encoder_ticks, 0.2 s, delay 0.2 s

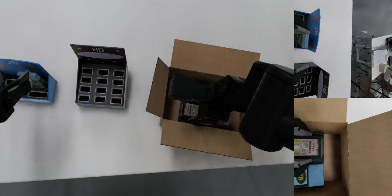R joints -72 -35 92 -90 -36 53 39, 469 -101 77, 2 28 -96, 98 -18 -4, 45. L joints -32 74 -42 -116 100 27 35, 514 307 220, 72 -13 -68, -7 -99 12, 59. Camera 326 28 803, 24 -1 -97, 0 -100 0
1227,1653,3098,1024,1635,2651,2488,45,1681,2889,1567,733,3183,2358,2450,59

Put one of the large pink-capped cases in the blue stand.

1195,1641,3087,990,1623,2686,2507,32,1717,2907,1573,713,3210,2277,2419,60
